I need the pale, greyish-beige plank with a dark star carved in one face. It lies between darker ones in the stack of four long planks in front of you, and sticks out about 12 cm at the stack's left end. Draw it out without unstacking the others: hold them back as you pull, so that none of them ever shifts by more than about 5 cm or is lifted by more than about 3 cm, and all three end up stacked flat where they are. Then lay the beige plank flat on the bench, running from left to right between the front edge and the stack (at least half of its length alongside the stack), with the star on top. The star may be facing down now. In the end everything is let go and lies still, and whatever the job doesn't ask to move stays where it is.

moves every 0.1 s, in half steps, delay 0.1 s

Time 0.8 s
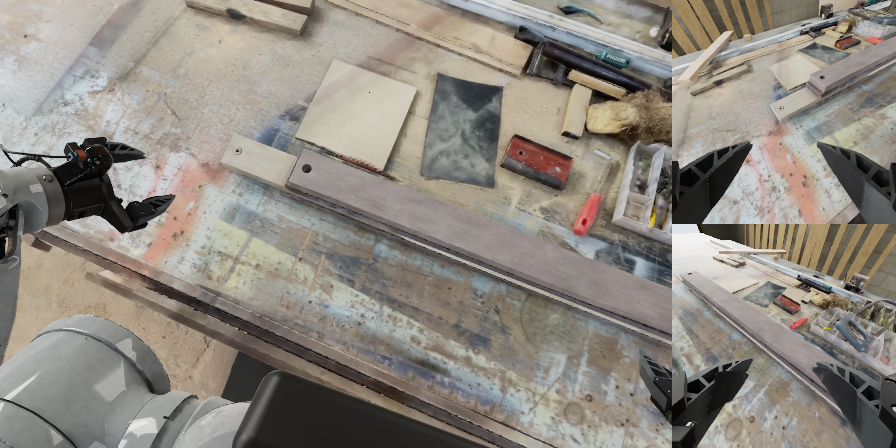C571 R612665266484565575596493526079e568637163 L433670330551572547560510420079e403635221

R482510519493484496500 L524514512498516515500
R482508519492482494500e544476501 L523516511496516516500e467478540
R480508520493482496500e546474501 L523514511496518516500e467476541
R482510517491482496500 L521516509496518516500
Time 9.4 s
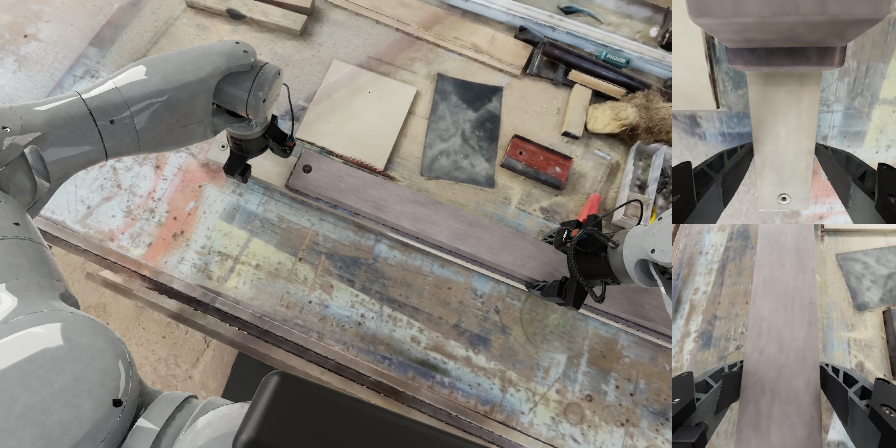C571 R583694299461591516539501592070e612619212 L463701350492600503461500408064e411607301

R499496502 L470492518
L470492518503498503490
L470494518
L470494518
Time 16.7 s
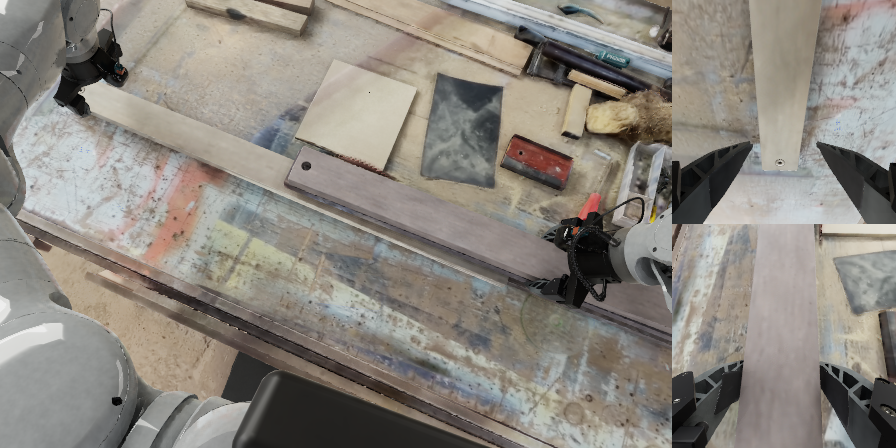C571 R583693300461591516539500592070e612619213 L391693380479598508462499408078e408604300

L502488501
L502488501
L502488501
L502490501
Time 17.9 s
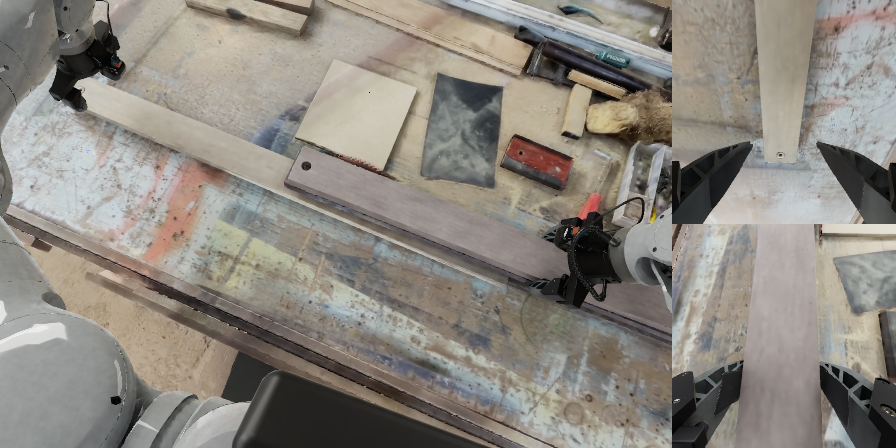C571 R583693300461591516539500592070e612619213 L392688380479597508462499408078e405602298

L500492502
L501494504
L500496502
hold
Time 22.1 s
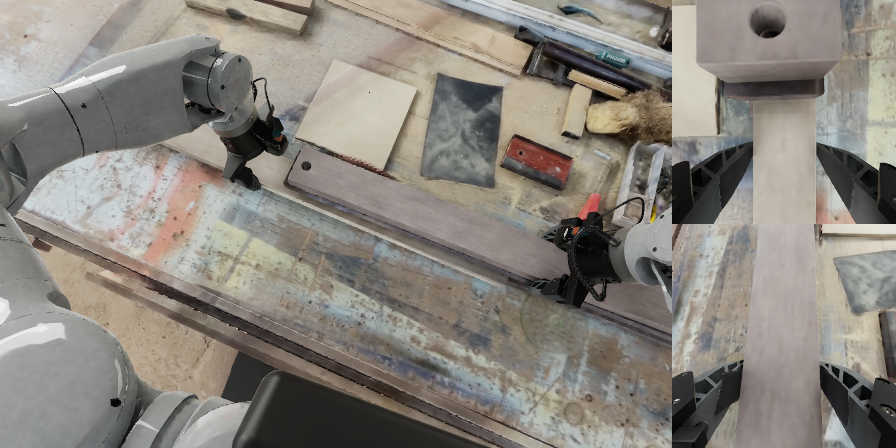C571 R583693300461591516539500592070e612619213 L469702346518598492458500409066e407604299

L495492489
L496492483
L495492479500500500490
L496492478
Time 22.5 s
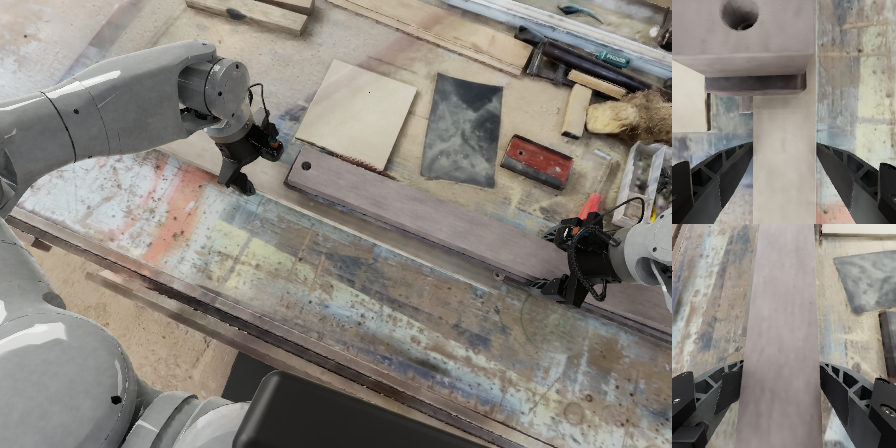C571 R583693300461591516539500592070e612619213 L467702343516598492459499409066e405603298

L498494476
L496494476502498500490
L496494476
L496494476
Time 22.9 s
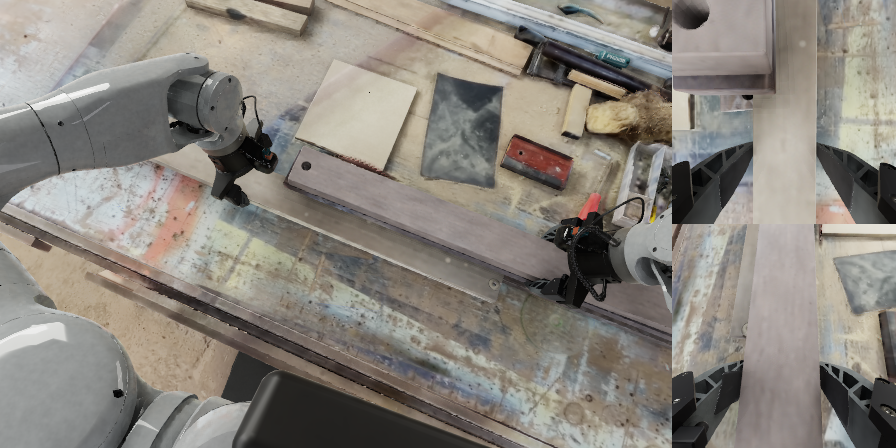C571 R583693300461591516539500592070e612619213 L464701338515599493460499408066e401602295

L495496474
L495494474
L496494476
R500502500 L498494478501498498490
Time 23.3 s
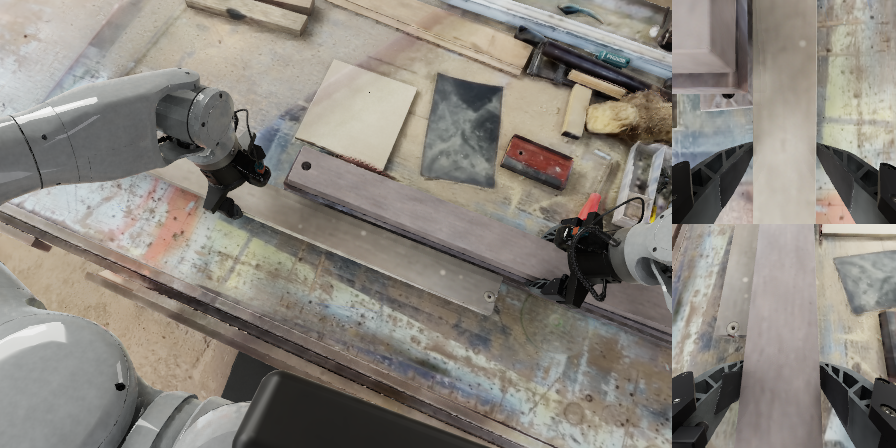C571 R583693300461591516539500592070e612619213 L462701332515599493460499408066e398601291

R500504500 L498494478
R500510500 L498494476
R500514500 L498494476
R500522498 L501492479507502494490
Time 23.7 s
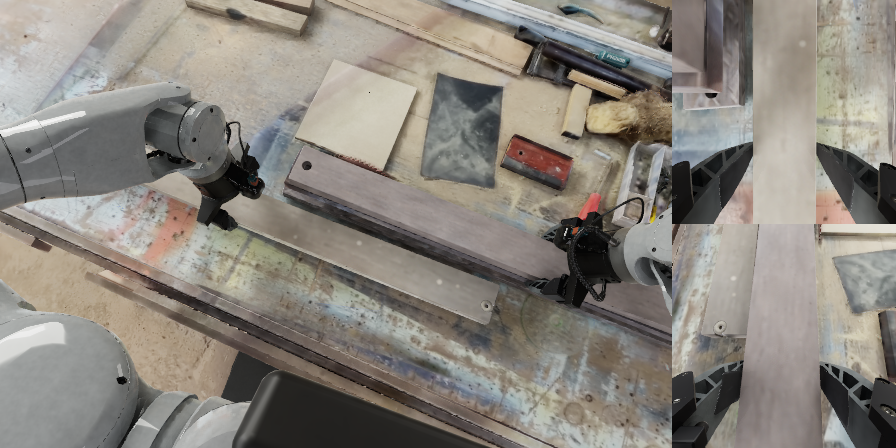C571 R583695300461591517539500592070e612620213 L459701326515599493461500408066e394599286

R500526498 L505488480514504490490
R500526498 L511484479522506488490
R498522499 L517480479527508485490
R498516500500500500507 L521478478530510482490
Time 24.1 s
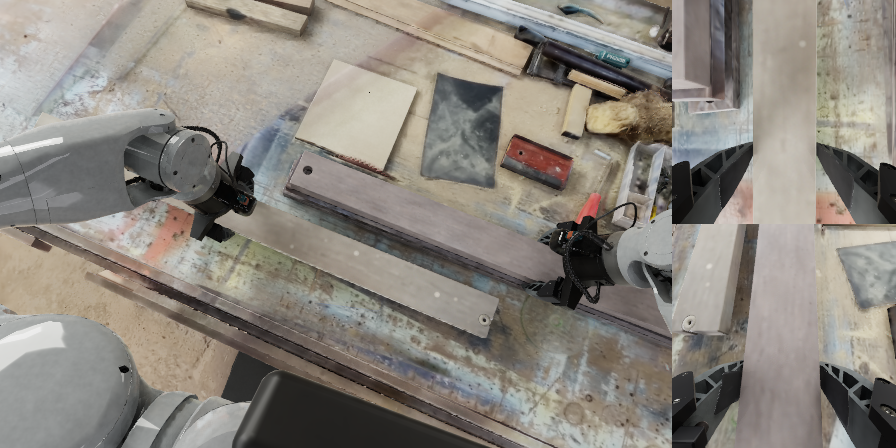C571 R583699300461591517540500592070e611621213 L460699323523597508459517410066e389595278

R500512498 L521478478532510481490
R500508498500498500514 L521478476530510482490
R499508496498500500509 L521478476530510482490
R500510494498500499506 L522478480530508482490
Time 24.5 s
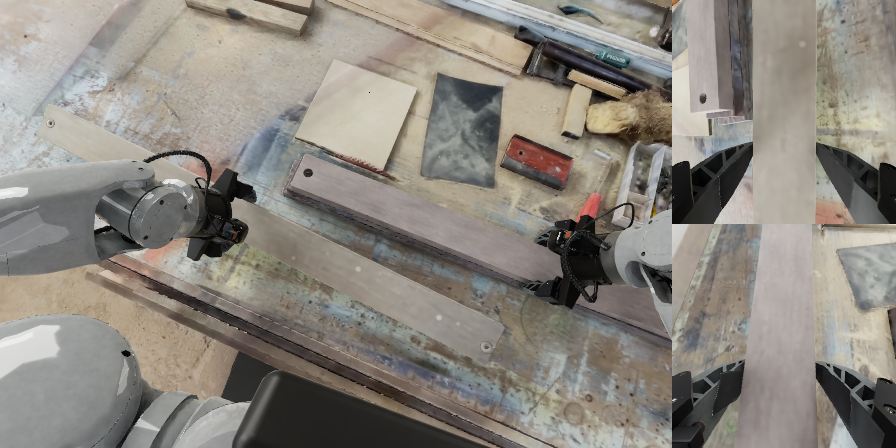C571 R583699301460590518539499592075e611622214 L462696320534590527457540419066e385591269

R501512489 L522478480529506482490
R501504487 L522474482528506480490
R503498487 L523474484526504481490
R503492487 L521474486524504481490
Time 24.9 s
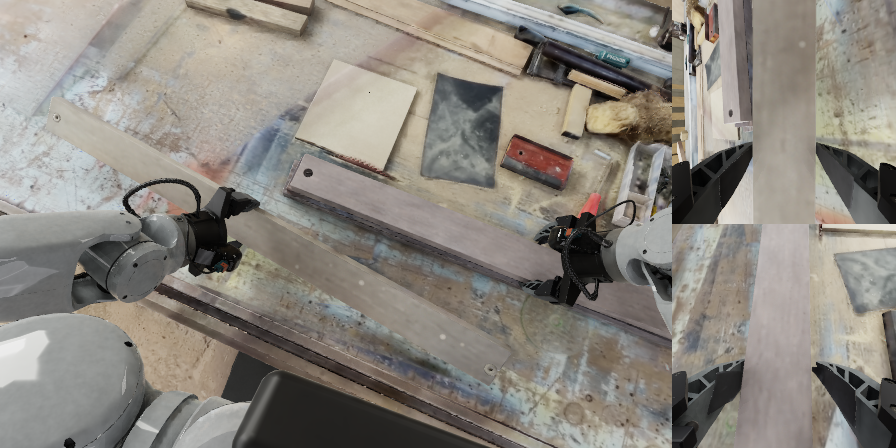C571 R583697302461590518539498592078e611621214 L465691318546577544460562432066e383587263

R503488487 L522472488524504481490
R501486489 L522470488526504481490
R501486489 L522472488526504481490
R499488490 L520474489524502481490
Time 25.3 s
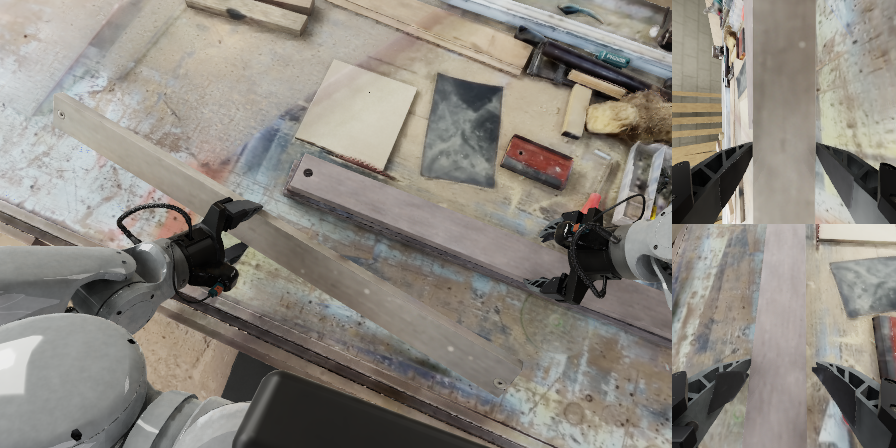C571 R583691302461590518539498592078e612619213 L469686315557559557469580448066e383586262

R500488492 L520474491526502481490
R496488493 L522472490526504481490
R493488496 L520474489525504483490
R491488496 L518472491527504483490
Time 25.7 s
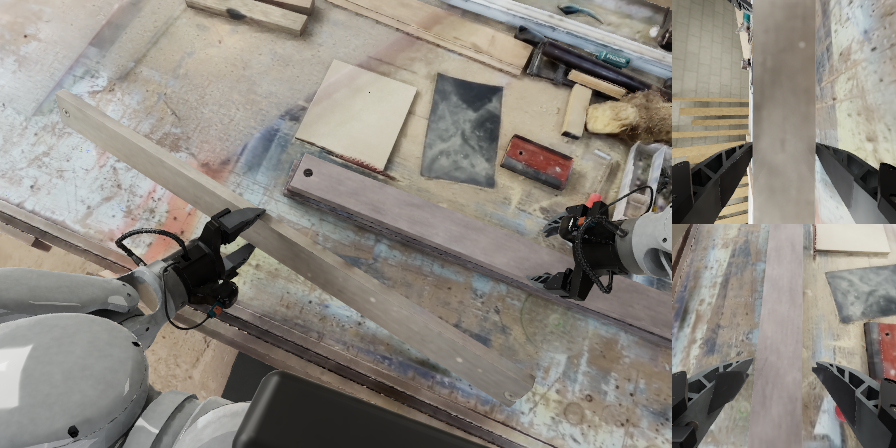C571 R582686302461590518539498592078e612618213 L471681313563543565478590462066e384589265

R491488498 L520470491528504480490
R489490499 L522470490526504481490
R489490499 L520472491526504481490
R489490499 L520472491526504481490
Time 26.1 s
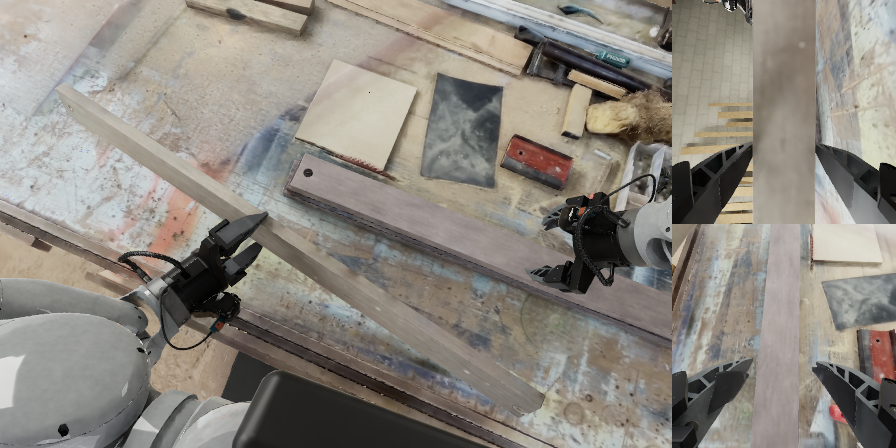C571 R580681303461590518539499592078e613617214 L474676311569521569489598481066e386596271

R489488499 L520472489526504481490
R489488499 L520470491528504480490
R490490501 L520470491528504480490
R495500497e506486507 L515476494521502484490
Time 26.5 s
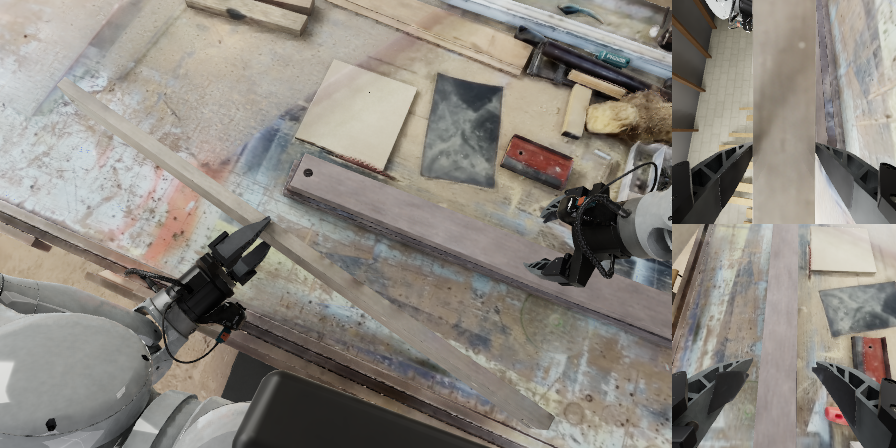C571 R577675305461590518539499592078e613616216 L477670309572497570503600502066e390606278

R500510494e507484502 L512482497514502490490
R506516490 L510482499512502491490
R504516491 L510480499510502491490
R504516491 L510482499510502491490e500514492
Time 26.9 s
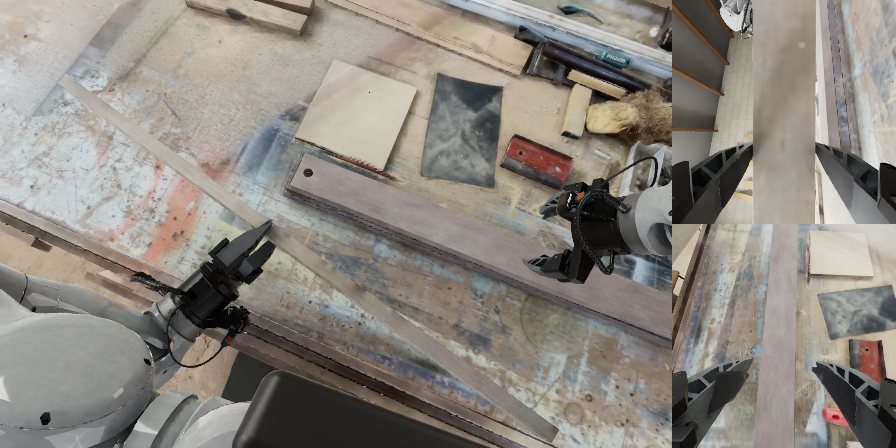C571 R576675305461590518538498592078e614614217 L478669308572488568507599509066e393610279

R502516491 L508482500510500491490e499514488
R502512493 L508484500507500494490
R501508496 L508482500509502494490
R501504498 L508480500510502491490
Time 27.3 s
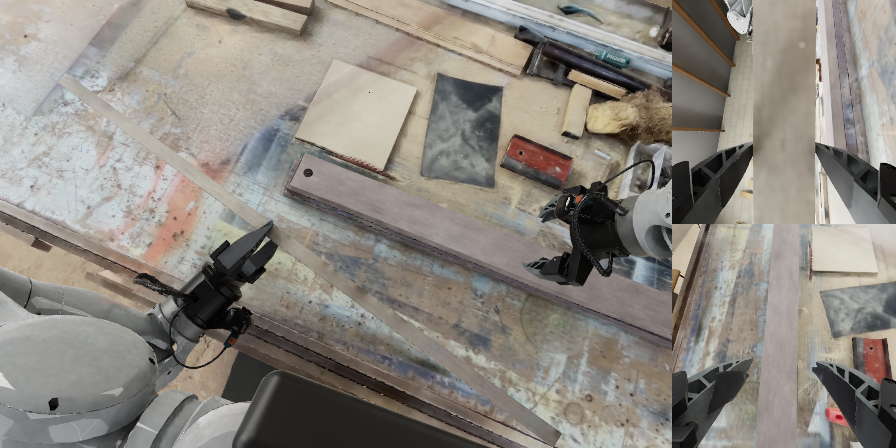C571 R577676305461591517539499592078e614614217 L479668308572484568510599513066e393612278

Re504488501 L510482498510502491490
Re505486503 L510482499510500491490
L508482500510500491490e499514488
L508482500510502491490e497514482
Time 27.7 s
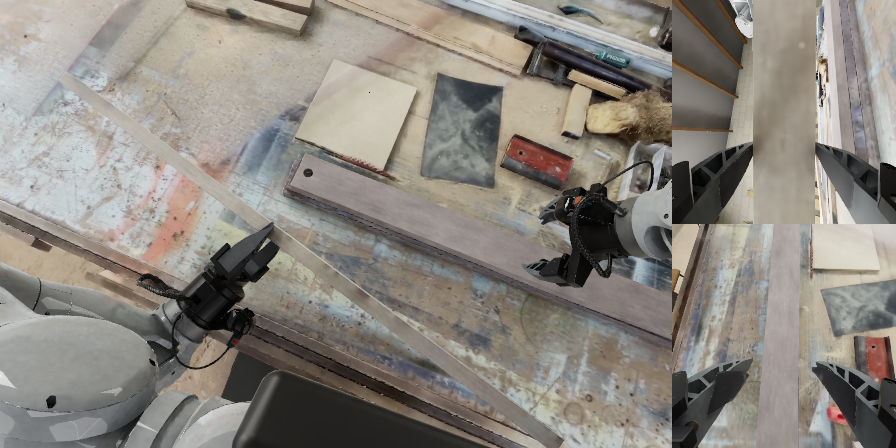C571 R577677304461591517539500592078e614613217 L480666307572477566514597519066e394615278

L506484499508500492490
L506484500509500494490
L506486500505500495490
L504488501
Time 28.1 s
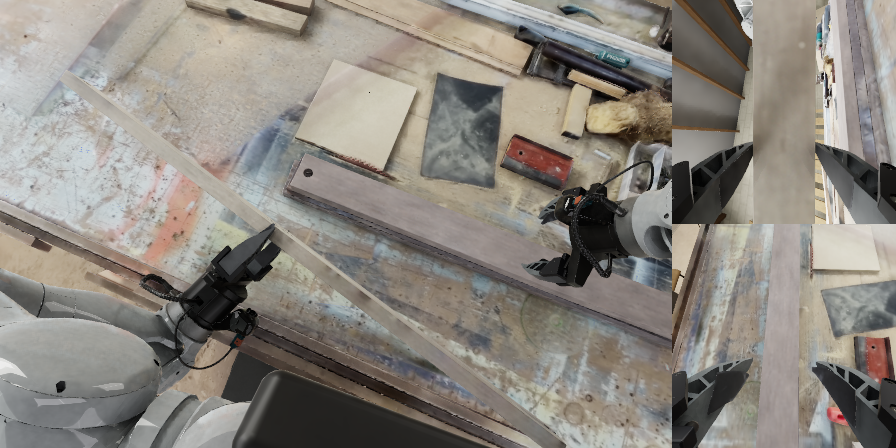C571 R577677304461591516539500592078e614613217 L480665307571473565516596522066e394617276

L504488501
L504486501
L504486501
L504490501
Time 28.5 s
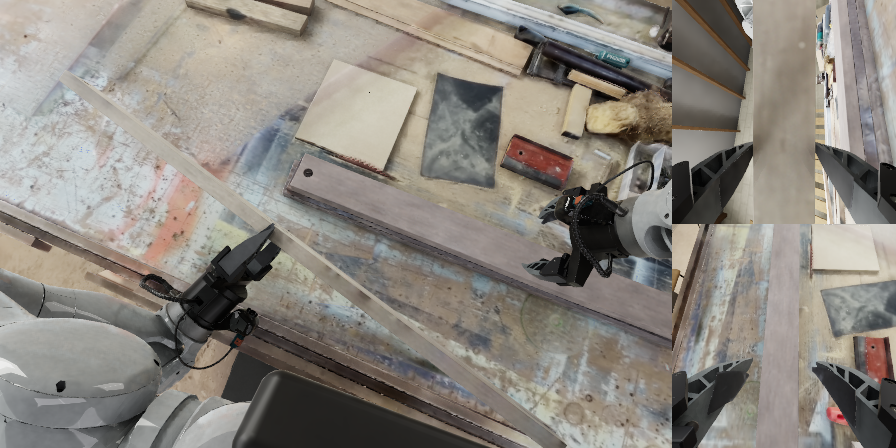C571 R577677304461591516539500592078e614613217 L481665306571472565517596522066e394617276

L502494501
L502496501
L502496501
hold
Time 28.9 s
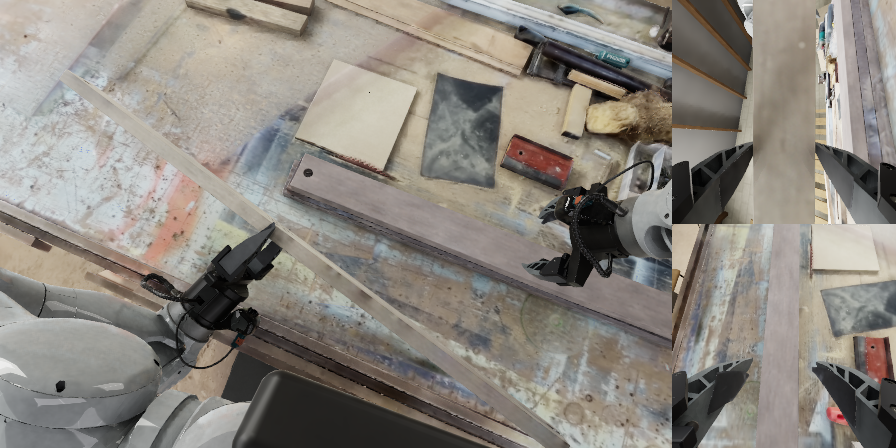C571 R577677304461591516539500592078e614613217 L481664307571472565517596523066e394617277

hold
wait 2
R496500501499500502500e499502502
R482502503498502507500e498504507
R462502504495502514500e497506511
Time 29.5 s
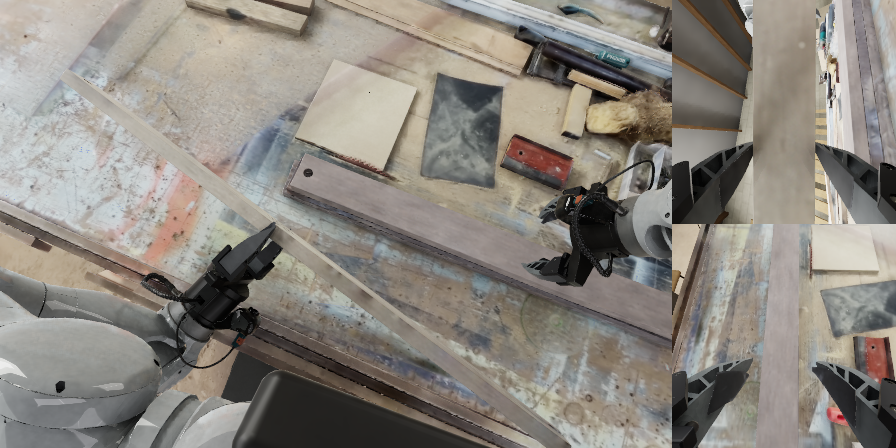C571 R576677304460590516539501592078e614613217 L481664307571471565518596523066e394617277

R445502504494502518500e496508517
R432500507493502522500e493510522
R419498506489504528500e491512529
R409496507486504533500e490514534
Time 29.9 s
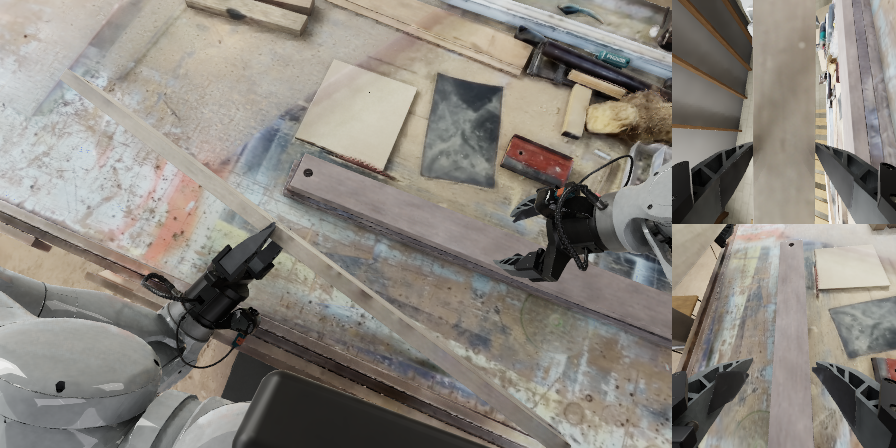C571 R561676306444582512540514591078e613615222 L481664307571471565518596523066e394617277

R403492506484504533500e487514538
R398488506482506534500e486512541
R394484507480506534500e484510543
R396484504475506533500e481510548
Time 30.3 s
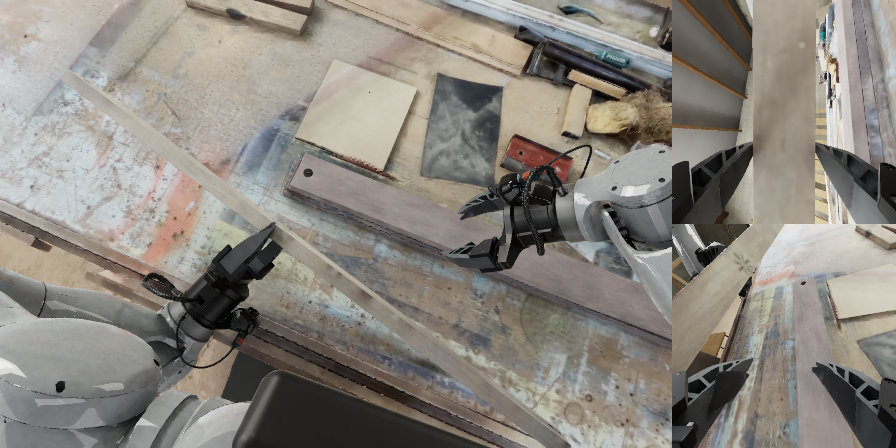C571 R542674307427568506538533586078e611617229 L481664307571471565518596523066e394617277

R398480504471506532500e478510551
R403478502470506528500e476506552
R408478503470504526500e476504552
R414480502467504525500e474502552
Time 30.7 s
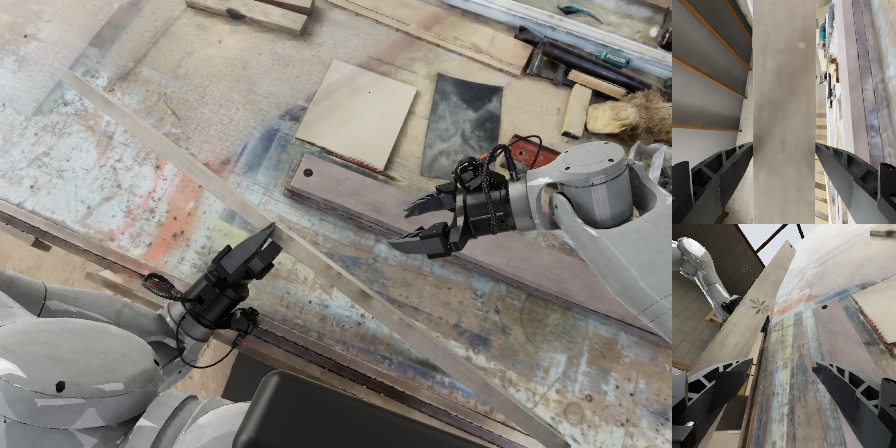C571 R521668308413549498532559575078e606618238 L481664307571471565518596523066e394617277

R418484502466504519500e472500551
R426486500465504515500e471496549
R430486501467504515500e473494546
R440490501468502510500e472494544
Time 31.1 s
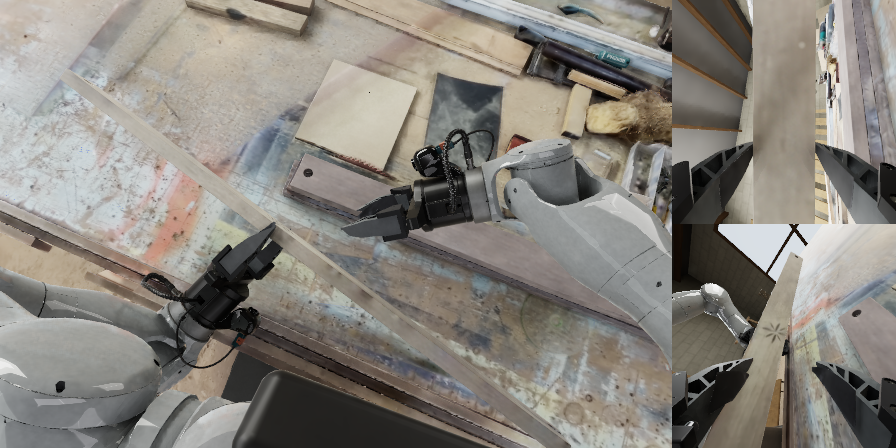C571 R503663309405531492523582553078e600618249 L481664307571471565518596523066e394617277

R446494499471500507500e471492540
R451496502473502507500e475492538
R459498500474502505500e475492533
R465500501478500502500e478492528
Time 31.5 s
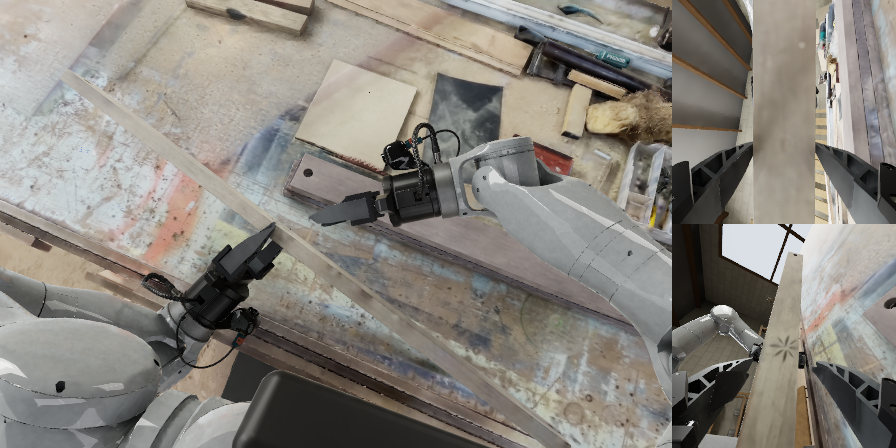C571 R493662309403523488518592534078e595617257 L481664307571471565518596523066e394617277

R471500501482500501500e481492523
R477500500485500500500e486492518
R485502498489500499500e489494513
R492502500494500500500e494496508
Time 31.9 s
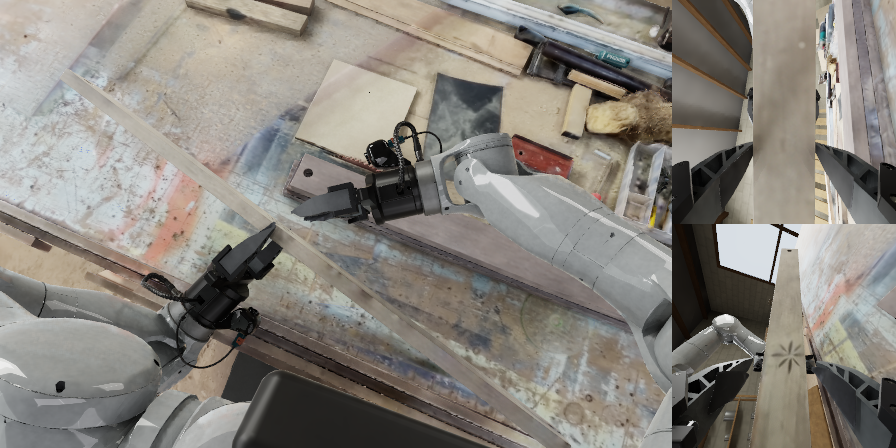C571 R488662309403521486518596523078e592616261 L481664307571471565518596523066e394617277

R496502499e497500503
hold
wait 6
R493504489
R487508481
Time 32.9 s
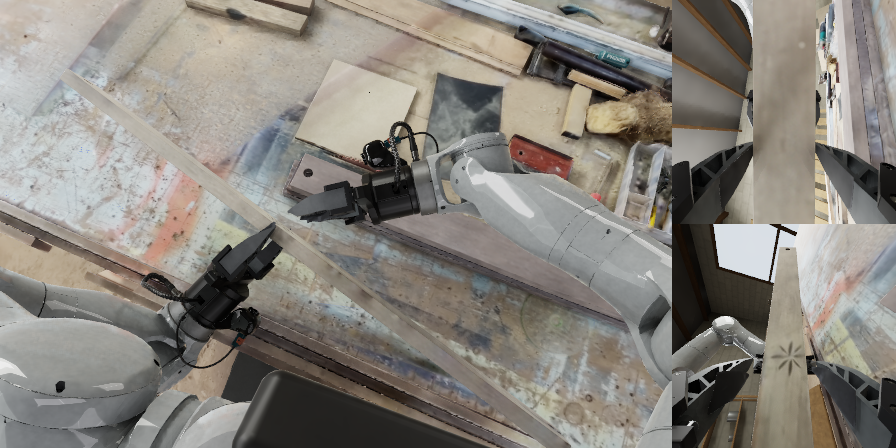C571 R487662309403522486518596522078e592615261 L481664307571471565518596523066e394617277

R484508477
R487508481
R486508479e501492504 Le492502484
R484510477e501490504 Le491502482
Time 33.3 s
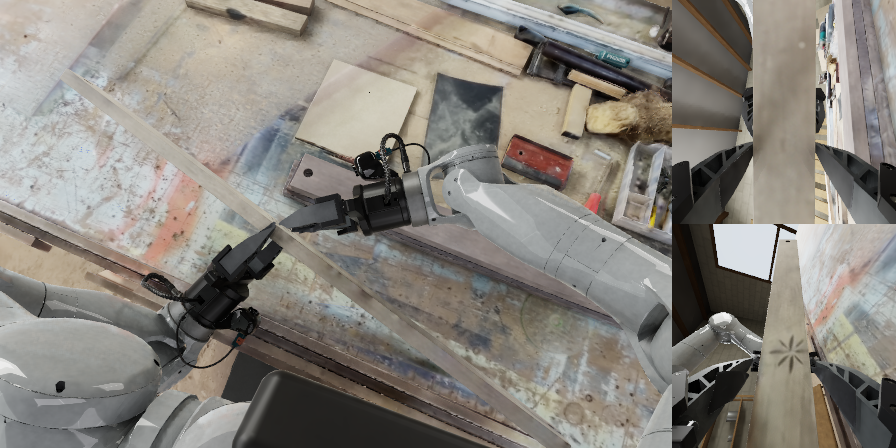C571 R484663305403521486518596522078e592616260 L481664307571471565518596523066e394617276

R489510482 L496504499
R491504488
R491504490
R496502491500500502469
